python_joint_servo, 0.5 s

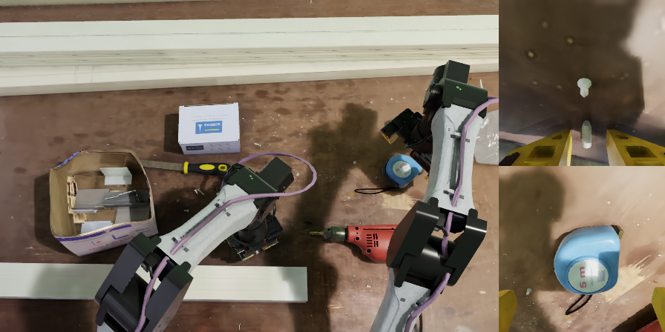R joints -20 137 128 -80 0 32, 442 -389 85, 2 -1 -100, -79 -61 -1, 94. L joints -42 131 99 -64 13 -66, 279 -68 13, -22 -9 -97, 43 -90 -1, 24. Camera 78 -48 995, 36 -1 -93, -3 -100 0
right.servo_j([-0.341, 2.396, 2.241, -1.392, 0.003, 0.564])
right.gripper.move(0.094)
left.servo_j([-0.729, 2.283, 1.724, -1.121, 0.223, -1.156])
left.gripper.move(0.024)

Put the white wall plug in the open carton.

right.servo_j([-0.325, 2.378, 2.214, -1.377, 0.011, 0.539])
left.servo_j([-0.727, 2.270, 1.742, -1.152, 0.224, -1.154])
left.gripper.move(0.000)
